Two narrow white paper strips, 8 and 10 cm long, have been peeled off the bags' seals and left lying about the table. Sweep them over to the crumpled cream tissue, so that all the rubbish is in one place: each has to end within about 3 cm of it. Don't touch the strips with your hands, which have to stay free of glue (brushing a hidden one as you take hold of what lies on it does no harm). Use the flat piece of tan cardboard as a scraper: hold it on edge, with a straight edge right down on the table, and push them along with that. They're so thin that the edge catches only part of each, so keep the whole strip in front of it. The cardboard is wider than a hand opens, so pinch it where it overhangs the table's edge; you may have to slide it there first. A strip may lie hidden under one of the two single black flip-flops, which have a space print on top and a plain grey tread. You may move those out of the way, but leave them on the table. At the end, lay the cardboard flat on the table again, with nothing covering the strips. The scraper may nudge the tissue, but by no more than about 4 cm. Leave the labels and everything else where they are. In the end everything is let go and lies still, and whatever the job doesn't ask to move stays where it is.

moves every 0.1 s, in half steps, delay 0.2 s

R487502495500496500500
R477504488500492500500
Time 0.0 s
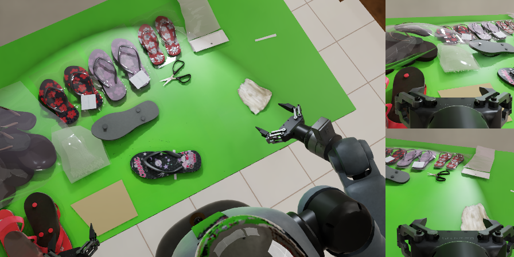C574 R559772335443561556570501571103e632723208 L419773250480560578596496528104e504735135

R435510468500478500500
R400516449499466497500e548484557
R378518439499460497500e554488581
R374520434500458500500
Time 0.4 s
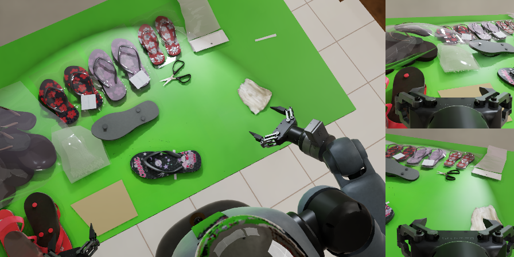C574 R550774331438561549562500578103e635723212 L419773250480560578596496528104e504735135

R371518435500456500500
R372518437498456499500
R374520438499458497500
R375522439501458498500e488546644
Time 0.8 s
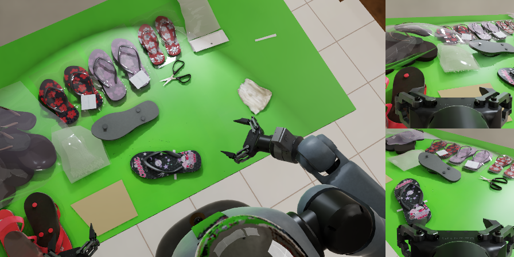C574 R524778318427562528536500593103e642725232 L419773250480560578596496528104e504735135

R377520440500458500500e471550646
R383522442499460497500
R416514461501472498500
R448508478502484501500
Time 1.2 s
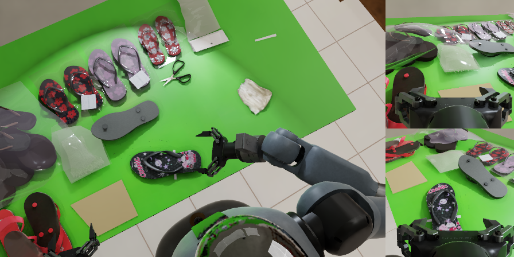C574 R499783304423564505507500600103e639735258 L419773250480560578596496528104e504735135

R479508492500494500500
R492504498e497498517
R499502502e502494513
hold
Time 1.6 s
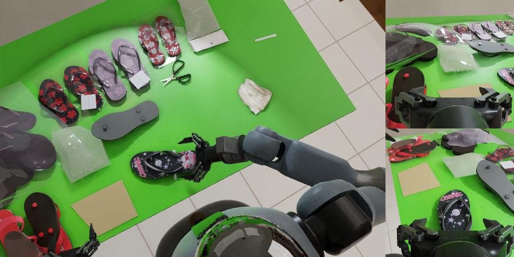C574 R489784300423564497496500600103e632741268 L419773250480560578596496528104e504735135

hold
hold
R498506499
R496512500
R485534502
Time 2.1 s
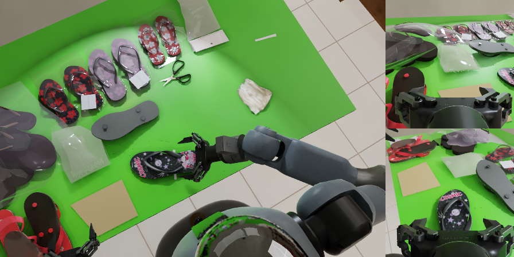C574 R489785300423564497496500600103e632741269 L419773250480560578596496528104e504735135

R476552502
R476558502e478518510
R478556501e479516511
R483548501
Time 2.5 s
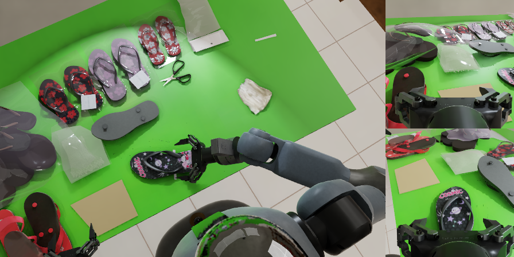C574 R486792300423564497496500600103e629743269 L419773250480560578596496528104e504735135

R487544499
R492528502
R496518502
R498506503500502500460
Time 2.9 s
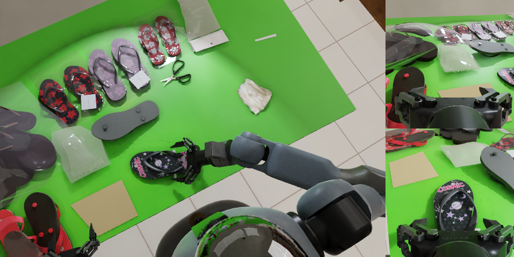C574 R483801300423564497496500600103e626746270 L419773250480560578596496528104e504735135

R498502499500502500460
R499500497500500500460
R501502498500500500470e502496508
R501502498500500500473
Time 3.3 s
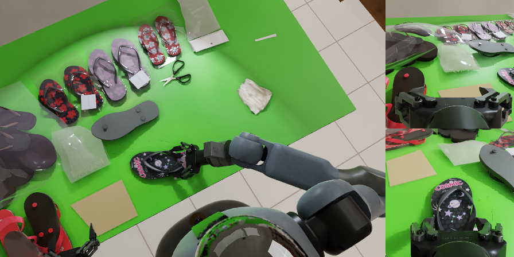C574 R482802300423564498497500600074e625747270 L419773250480560578596496528104e504735135

R501502498501498498473
R501500498500500500473
R501494498
R501488498
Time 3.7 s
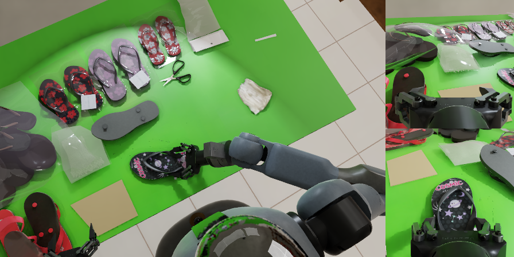C574 R482802300423564498497500600072e626746271 L419773250480560578596496528104e504735135

R502464504
R502444508
R505432522
R508432533
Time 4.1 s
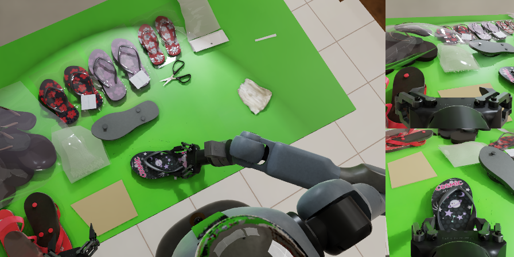C574 R483798300423564498497500600072e627745272 L419773250480560578596496528104e504735135

R508450533e510478538
R504466524e509478536
R503484511
R500492504
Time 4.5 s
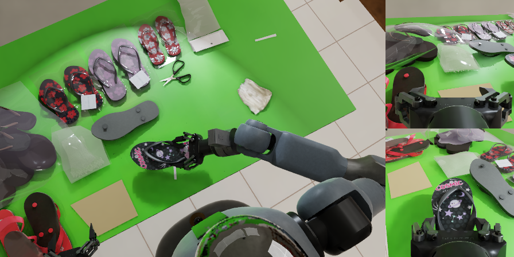C574 R485788306423564498497500600072e628742277 L419773250480560578596496528104e504735135

hold
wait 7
R504500509500496500490
R508500521500492500490
R524504568501480498490
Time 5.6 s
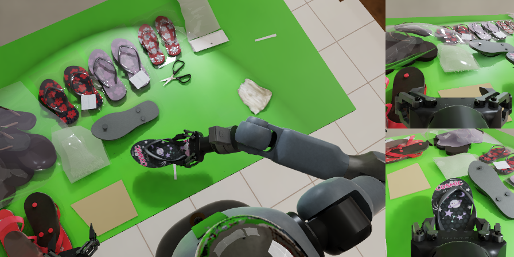C574 R485786307423563497496500600072e629740280 L419773250480560578596496528104e504735135

R538506604501468498490e494450596
R550510642504466498490e476454602
R552514643502464497490
R549516644502466497490
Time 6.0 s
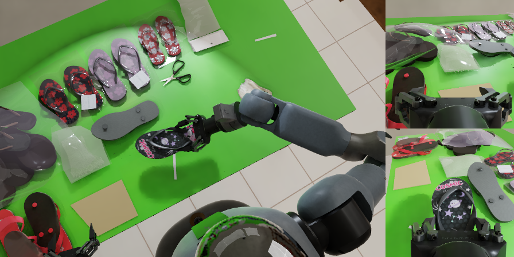C574 R490785319424563482476500597072e627734293 L419773250480560578596496528104e504735135

R548516641501468498490
R544524629499472497490
R540532620499476497490
R531544593498484499490
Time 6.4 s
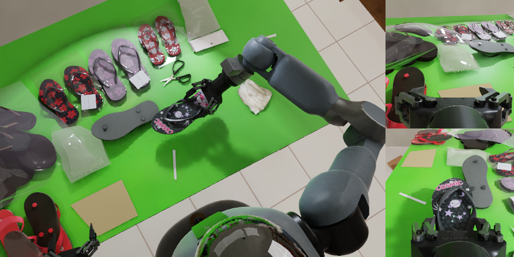C574 R499787344433563462450499586072e615731310 L419773250480560578596496528104e504735135

R524554573499490497490e432476550
R520560545e454476538
R515558533
R510542515
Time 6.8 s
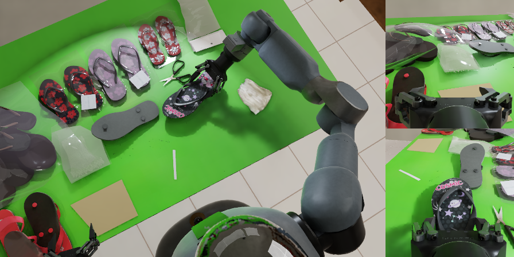C574 R505795360439564453439499579072e599729321 L419773250480560578596496528104e504735135

R504528505
R502512504500498500517e494486510
R502506501500498500517e498486511
R505504503499500497514
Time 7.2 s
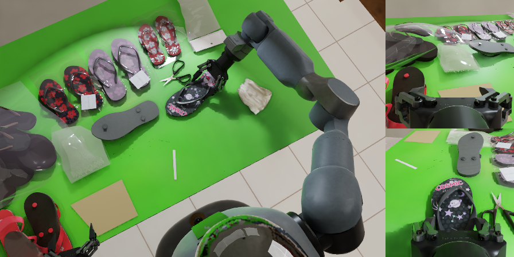C574 R506801363439564453439499579073e595728323 L419773250480560578596496528104e504735135

R506504501498502499505
R503504499
R503506499
R503506499
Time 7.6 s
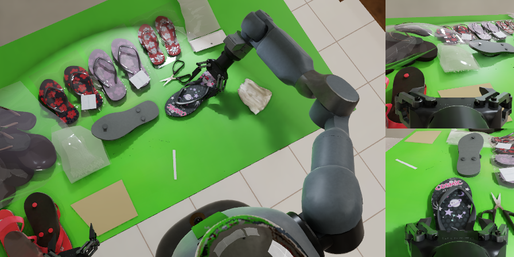C574 R506801363439564453439500579088e594727324 L419773250480560578596496528104e504735135

R503504499
R501504498
R501504498
R501504498
R501504498
R501504498
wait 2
R503496499 L501502503498504503500
R502488501 L500504507495510504500
R505464503 L500510519488526512485e406474458
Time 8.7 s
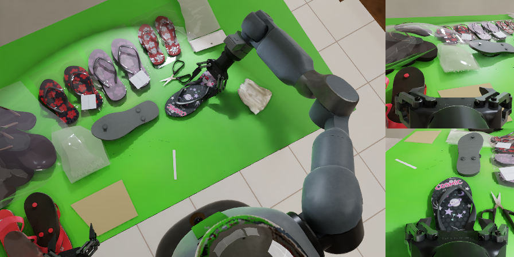C574 R506802363439564453439500579088e595726324 L419773250480560578596497528104e502735135

R506442506e531462511 L499516525481538519485e364466451
R507426509e535450516 L500522528477544523477
R509422508 L500522531477546523485
R508424507 L498518534477548523478
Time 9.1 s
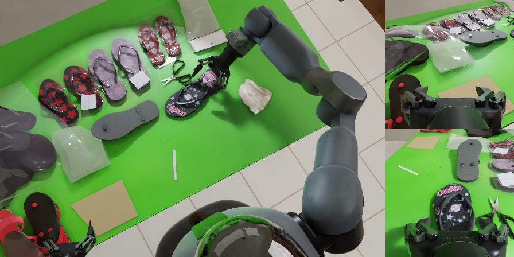C574 R508792364439563453440501580088e599722326 L419776255490567573599511503086e479730129

R505426508 L499518532476546525485
R501448505 L497518533476546525478
R501470503e513464510 L499520532477548523485e345438540
R500488500e510464511 L495520532477548523478e350426555
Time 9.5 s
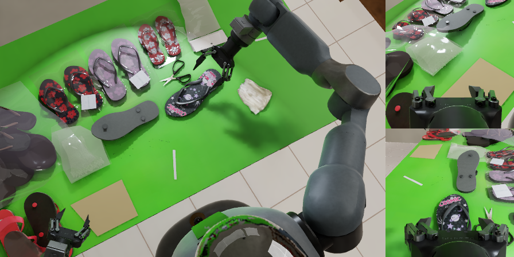C574 R509780365439564453439501579088e603716327 L419779261500577564592525471065e452723130

R505496503 L496520530476546525485
L493518531476546525478
L495518532476548525485
Re503478507 L488518532477546526478
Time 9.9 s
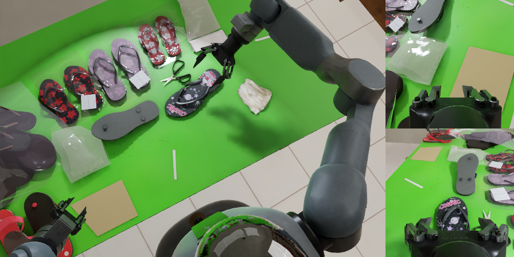C574 R509778365439564453439501579088e605711328 L419783267505587548571531437040e423710142

Re504474509 L485518533476546528485
L492520540478546524482e483596590
L499520544484540519488
L494532529487528513487
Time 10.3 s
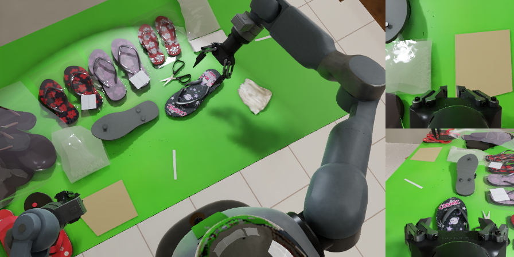C574 R509778366439564453439500579088e605709329 L418788272502595531540527413015e408708160

L498542520489520510494
Re500478507 L498548511494512506500e494512529
Re502474508 L501550505496506502500e495502516
L496534500
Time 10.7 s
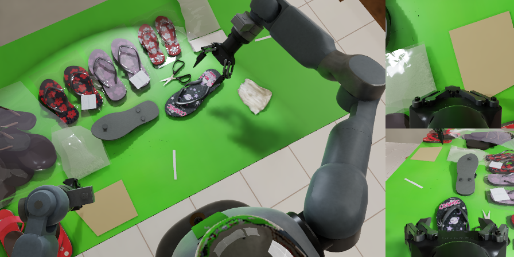C574 R509778366439563453439500579088e605708330 L418795277498597522519522404000e407719172

L499520502
L499508502
L500504500
hold
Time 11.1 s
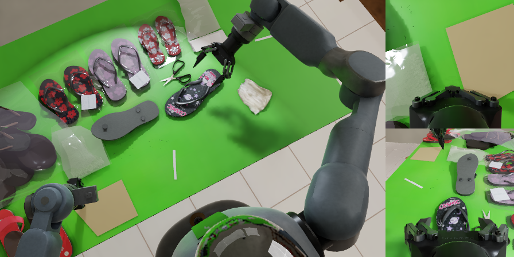C574 R509778366439564453439500579088e605705331 L417801278497598521518521404000e407720174

hold
L502506501
L502512501
L503518499
L501518498
L501514498e496492502
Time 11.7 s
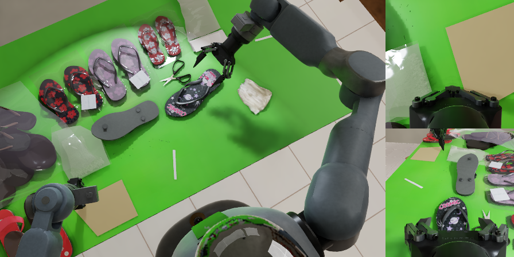C574 R509778366439564453439500579088e605705331 L417803278497598521518521404000e407720174

L501510498e495492501
L500508496
L500508496
L500506493
